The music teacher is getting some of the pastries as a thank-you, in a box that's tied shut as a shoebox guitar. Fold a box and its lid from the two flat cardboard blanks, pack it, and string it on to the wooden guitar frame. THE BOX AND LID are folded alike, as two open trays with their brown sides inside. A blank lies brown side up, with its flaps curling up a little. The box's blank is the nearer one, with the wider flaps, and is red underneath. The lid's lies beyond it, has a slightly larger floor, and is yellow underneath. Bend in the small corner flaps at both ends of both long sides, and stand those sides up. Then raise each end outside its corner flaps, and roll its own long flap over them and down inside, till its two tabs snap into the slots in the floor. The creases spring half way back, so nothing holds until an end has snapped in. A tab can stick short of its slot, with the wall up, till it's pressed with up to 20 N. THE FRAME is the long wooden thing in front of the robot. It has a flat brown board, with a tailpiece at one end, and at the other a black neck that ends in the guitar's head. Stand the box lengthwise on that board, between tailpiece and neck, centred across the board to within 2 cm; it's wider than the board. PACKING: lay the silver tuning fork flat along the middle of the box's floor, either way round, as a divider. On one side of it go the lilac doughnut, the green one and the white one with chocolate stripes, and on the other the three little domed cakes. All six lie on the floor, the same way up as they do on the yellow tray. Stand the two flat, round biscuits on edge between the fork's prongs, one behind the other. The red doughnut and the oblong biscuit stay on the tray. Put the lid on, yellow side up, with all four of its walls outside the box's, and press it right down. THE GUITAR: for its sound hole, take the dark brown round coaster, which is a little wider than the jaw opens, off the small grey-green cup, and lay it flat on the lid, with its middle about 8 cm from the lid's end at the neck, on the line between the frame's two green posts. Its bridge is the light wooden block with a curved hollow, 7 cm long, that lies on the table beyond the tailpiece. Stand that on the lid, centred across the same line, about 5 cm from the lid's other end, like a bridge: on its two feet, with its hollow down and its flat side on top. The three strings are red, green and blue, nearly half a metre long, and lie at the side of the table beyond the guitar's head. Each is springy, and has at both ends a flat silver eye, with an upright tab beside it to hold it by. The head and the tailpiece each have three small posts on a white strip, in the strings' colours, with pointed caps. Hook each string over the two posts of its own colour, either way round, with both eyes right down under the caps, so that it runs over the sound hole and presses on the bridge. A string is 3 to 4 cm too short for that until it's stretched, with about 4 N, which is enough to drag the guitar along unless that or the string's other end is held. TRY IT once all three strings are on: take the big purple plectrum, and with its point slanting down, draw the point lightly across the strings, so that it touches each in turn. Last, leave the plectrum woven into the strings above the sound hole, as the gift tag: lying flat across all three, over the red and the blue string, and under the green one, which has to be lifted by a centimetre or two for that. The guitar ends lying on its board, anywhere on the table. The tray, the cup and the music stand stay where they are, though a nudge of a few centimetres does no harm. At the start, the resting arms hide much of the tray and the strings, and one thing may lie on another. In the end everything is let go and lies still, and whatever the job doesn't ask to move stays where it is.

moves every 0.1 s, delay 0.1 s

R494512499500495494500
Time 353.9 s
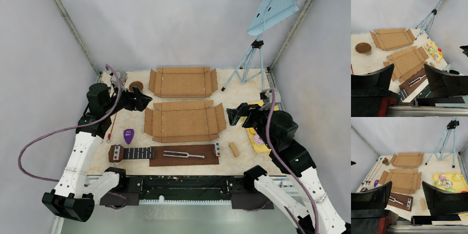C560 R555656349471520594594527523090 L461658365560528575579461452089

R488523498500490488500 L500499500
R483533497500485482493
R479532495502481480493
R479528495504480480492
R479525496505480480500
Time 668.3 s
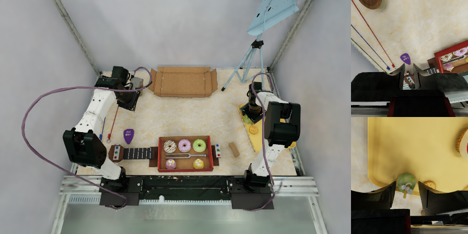C560 R596738381532593517550499413066 L438696373516593534591499459024

R498500501
R498499501
R498499501
R499499501
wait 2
R499499502
R499499502
hold
R499499502
R499499502501499500489
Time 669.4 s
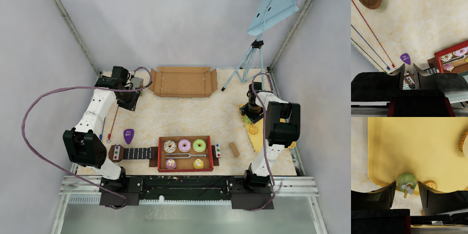C560 R596738381531594517550499414066 L438696373516593534591499459024

R499499502501499500489
R500499501501500500491
hold
hold
hold
R500499501500500500486
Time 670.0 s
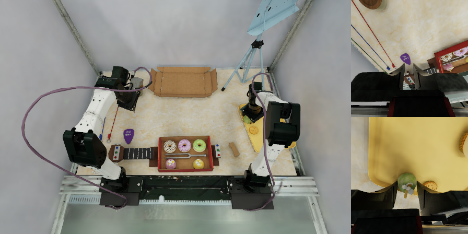C560 R596738381531593518551499414055 L438696373516593534591499459024

R500499501500500500486
R500499501500500500490
hold
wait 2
R500475500500500500506
R500451500
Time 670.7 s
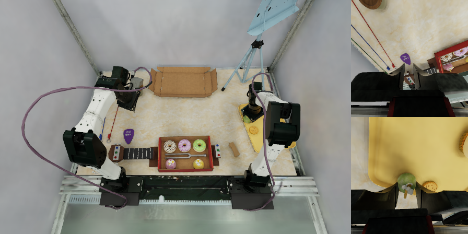C560 R596738381531594517551499414045 L438696373516593534591499459024

R499429500
R498412500
R483419486503495500500
R468435469500490500500
R457463458497486500500
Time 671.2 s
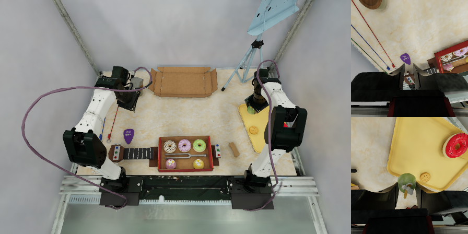C560 R595716383531593521552502414045 L438696373516593534591499459024

R452481457496485500500
R457495460496486500500
R471500469496490500500
R472498473498491500500
R470497473500490500500
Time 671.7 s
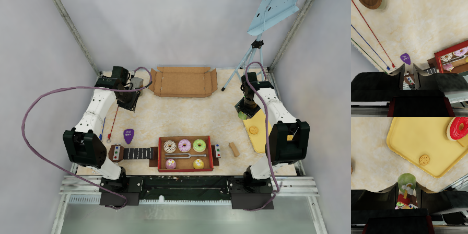C560 R579710371526594523566500425045 L438696373516593534591499459024

R463496469501488500500
R471495474501491500500
R472495476502493500500
R472497475501493499500
R466499469500491499500
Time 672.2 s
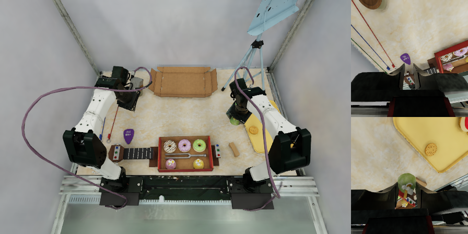C560 R567709363522594527577500437045 L438696373516593534591499459024

R474497475501494499500
R477497476502495499500
R477497475502495498500
R470498470501492498500
R477498475501494498500
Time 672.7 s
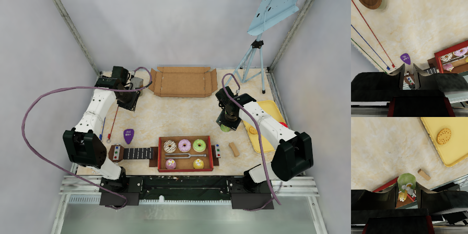C560 R553710354516594529586501449045 L438696373516593534591499459024

R479498476501495498500
R479498476502495497500
R472498472502492497500
R479498477502495498500
R481498478502496498500
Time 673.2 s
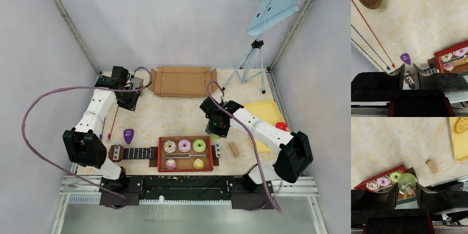C560 R539710344511594531593501463045 L438696373516593534591499459024

R480499479502496497500
R472499475503492497500
R477499481502494497500
R476497484503495498500
R474493485504495499500
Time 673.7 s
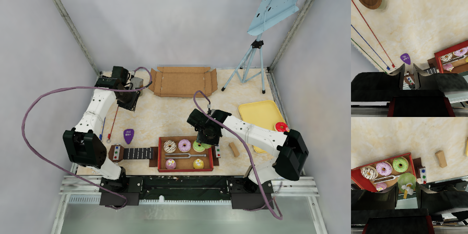C560 R529711334508595531597500476045 L438696373516593534591499459024

R466492480504492500500
R473493484504494500500
R474494485504495500500
R473494485504495499500
R466493481504492500500
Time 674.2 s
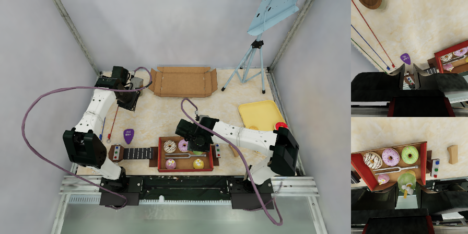C560 R517711326504595532599500488045 L438696373516593534591499459024

R472493485504494500500
R477502487504495500500
R480507490504496500500
R478511490504495500500
R480509493504496501500
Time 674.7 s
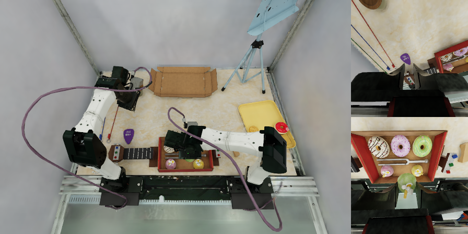C560 R508713318502595532600498500045 L438696373516593534591499459024

R485508498504499503500
R490507503504501503500
R494509503504502502500
R498512502504502501500
R501514501503501499500
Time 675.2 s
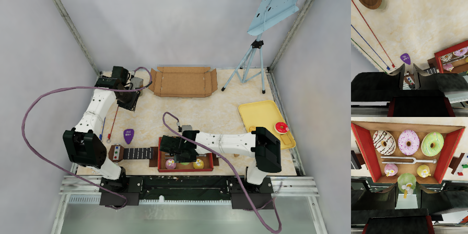C560 R503717317499594533600500503045 L438696373516593534591499459024

R502513501503501499500
R500511502504501500500
R501512501504501500500
R501510501503501499500
R501507501503501499500
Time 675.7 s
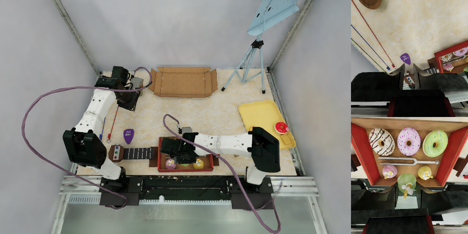C560 R503721317498594533600501503045 L438696373516593534591499459024

R501504502503501499500
R502502501503501499500
R503501501503501499500
R503501501503501499500
R503501501503501499500
R504502501503501499500
R504502501503501499500
R504502501503501499500
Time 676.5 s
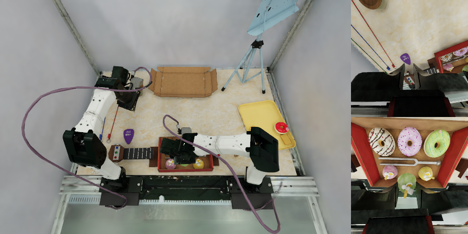C560 R502722317498594533600501503045 L438696373516593534591499459024

R504501501503501498500
R504501501503501499500
R503501501503501499500
R503501501503501499500
R503500501503501499500
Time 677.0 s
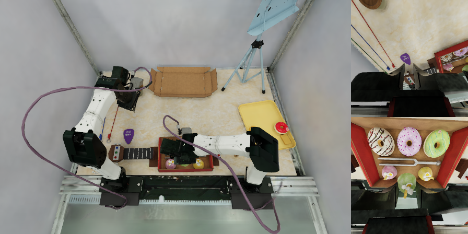C560 R502722317498594533600501503045 L438696373516593534591499459024

R503500501503501499500
R503500501503501499500
R503500501502501499500
R503500501
R503500501
R503500501
R503500501
R503507500
R502515499
R501521499
R498523500
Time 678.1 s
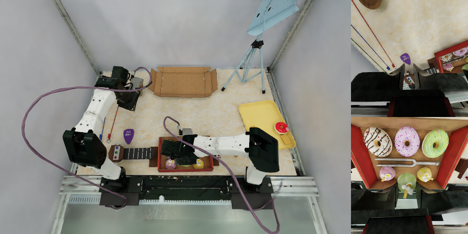C560 R504725317500594535600499503045 L438696373516593534591499459024

R496523501
R495520501
R494516502
R494510502
R495508502
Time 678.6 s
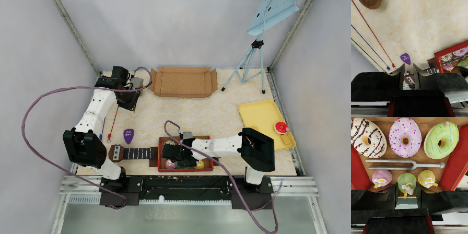C560 R504732316501594535600498502045 L438696373516593534591499459024

R497508501
R498510501
R499512501
R498512501
R498508501
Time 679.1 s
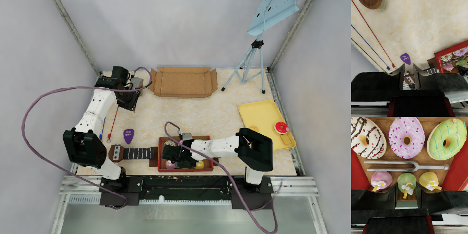C560 R503735316500594535600499502045 L438696373516593534591499459024

R498505501
R498503501
R499502501
R500502501
R500502501
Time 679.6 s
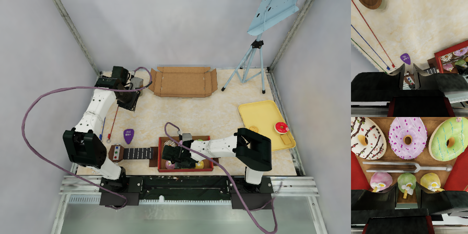C560 R503737317499594535600500502045 L438696373516593534591499459024

R500502501
R500502501
R500502501
R500502501
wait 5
R501500500500500500517
R501500500500500500517
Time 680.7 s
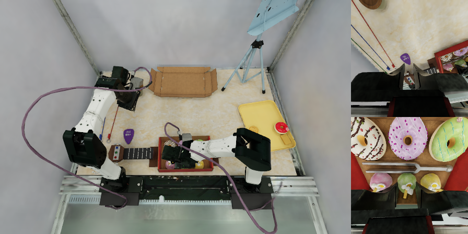C560 R503737317499594535600500502047 L438696373516593534591499459024

R500500500500500500514
hold
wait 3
R500484500
R500469500
R499449500
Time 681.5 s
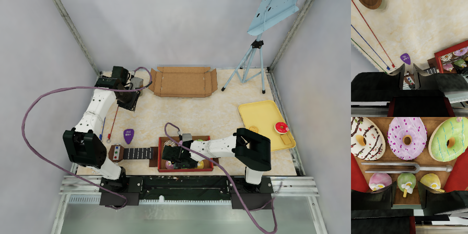C560 R504737317500594535600499502062 L438696373516593534591499459024

R496430501
R508422505501501503500
R525424507
R544449510500501496500
R552469514499501494500
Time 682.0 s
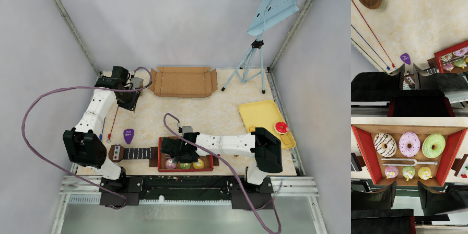C560 R504716318497593536600502502062 L438696373516593534591499459024

R554485517499501493500
R545494512499499494500
R544497510499498494506
R542496512499498496506
R547496514499498496505
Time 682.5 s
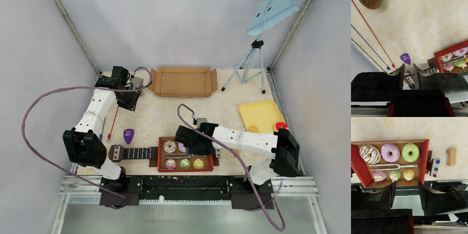C560 R520712324504593536600497497065 L438696373516593534591499459024

R539495512500498498500
R537495511499497498500
R538496511499497497500
R544498513499497497500
R536498510499497498500
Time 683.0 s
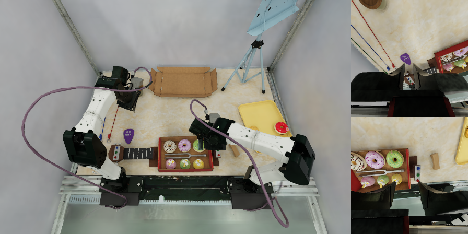C560 R535711330509593536600493494067 L438696373516593534591499459024

R535497509499496498505
R534497510498495499505
R540499513498496498500
R532498510498496500500
R529498510499495500500
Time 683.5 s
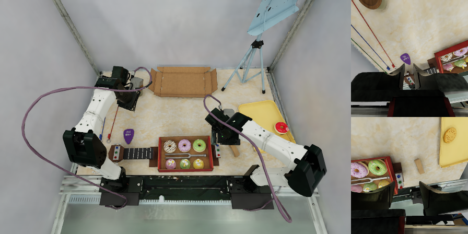C560 R552711336515593535599488489072 L438696373516593534591499459024

R529498511499494501500
R523499509499494501500
R527499511499495501500
R527499512499494501500
R522499511499494502500
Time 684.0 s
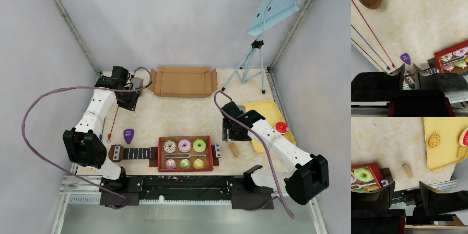C560 R565711340519592533598484489072 L438696373516593534591499459024

R526498513500495502505
R527498514501494502505
R521498512501494502500
R526498514502495502500
R527498516502494501500
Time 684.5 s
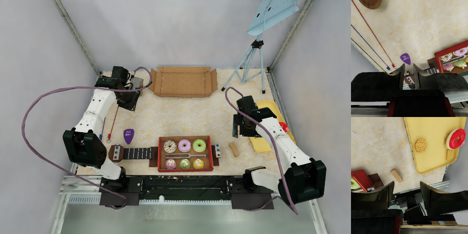C560 R578712344522593530597481486076 L438696373516593534591499459024

R533499520502494501500
R527499518502494501500
R526499521502493501506
R527496524503493501506
R534495527504494501500
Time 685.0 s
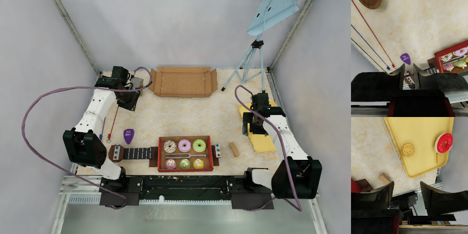C560 R591713346525593528597478486079 L438696373516593534591499459024

R529491527506495501500
R529488530507494501500
R531487532508494500500
R537488534507495500500
R532489530507496500500
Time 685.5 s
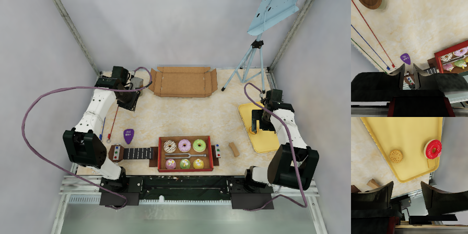C560 R604714351526593525596477485081 L438696373516593534591499459024

R532489530507495499505
R534488531508494499505
R538488532508495498500
R535488530508496498500
R528493527508495498500
